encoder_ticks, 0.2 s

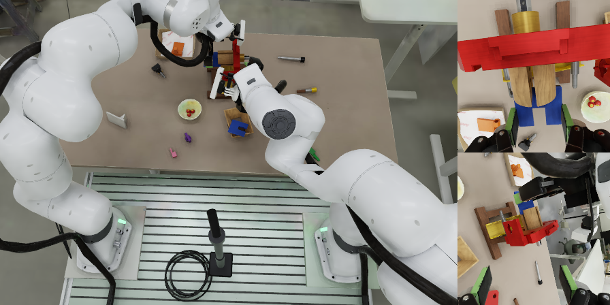R joints 7 -36 39 -154 -27 170 -6, 384 -47 235, 76 21 -62, 65 -23 72, 88. L joints -20 12 -14 -103 3 117 53, 525 67 143, 1 -2 -100, -100 -6 -1, 60. Camera -204 -17 1076, 38 0 -92, 4 -100 1
2125,1634,2489,292,1746,3986,1977,88,1816,2189,1892,879,2083,3379,2649,60

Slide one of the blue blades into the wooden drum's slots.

2125,1634,2489,292,1746,3986,1977,88,1815,2192,1892,883,2084,3377,2647,19
